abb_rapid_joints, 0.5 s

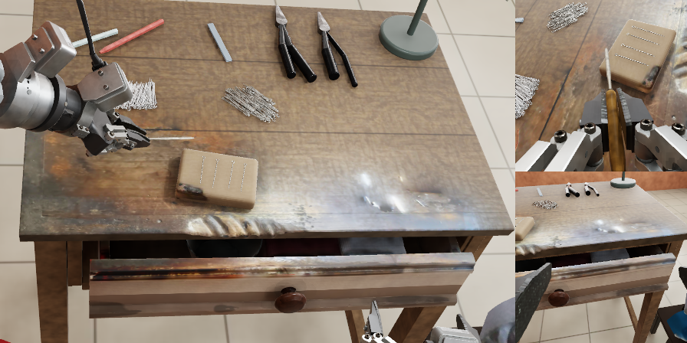R joints -67 46 21 130 53 -31 28, 540 -206 96, 94 15 -30, 15 -99 -1, 100. L joints -30 -39 67 -79 -69 30 26, 691 164 88, 52 -51 -68, -76 -64 -11, 9. Camera 3 3 862, 66 1 -75, 20 -97 17
T_ROB_R: MoveAbsJ [-67.1,45.6,21.2,130.0,53.1,-30.7,28.3], vmax, fine, tool0;
T_ROB_R: g_MoveTo 100.4;
T_ROB_L: MoveAbsJ [-29.8,-39.0,66.9,-78.9,-69.1,29.5,26.3], vmax, fine, tool0;
T_ROB_L: g_MoveTo 9.2;

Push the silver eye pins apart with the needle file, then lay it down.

T_ROB_L: MoveAbsJ [-23.6,-29.8,67.2,-95.1,-83.1,21.2,-2.8], vmax, fine, tool0;
T_ROB_L: g_MoveTo 0.0;
